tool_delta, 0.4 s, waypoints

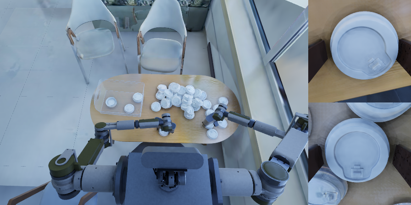R 399 1249 422, 0 100 0, -88 0 -47, 84. L 56 1253 368, -1 100 0, 93 1 -36, 84. Camera 1268, -1 90 43, 100 1 0

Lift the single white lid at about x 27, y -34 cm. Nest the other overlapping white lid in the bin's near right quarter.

R500500499500500501460 L500500500500501499460
